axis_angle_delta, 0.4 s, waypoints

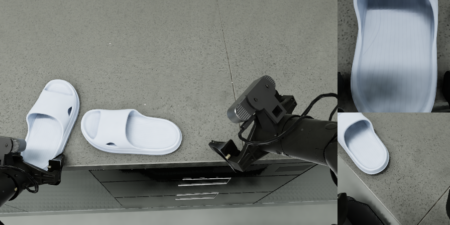R 209 -102 164, 47 50 -73, 73 -69 0, 99. L 208 305 16, 69 -11 -72, -15 -99 0, 99. Camera 2 18 633, 45 -1 -89, -2 -100 0

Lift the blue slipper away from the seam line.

right position: 0.0 0.0 0.0; rotation: -0.30 -0.80 0.52 0.4; gripper: 10.0
left position: -0.1 -0.3 4.1; rotation: -0.18 0.82 0.54 0.8; gripper: 10.0
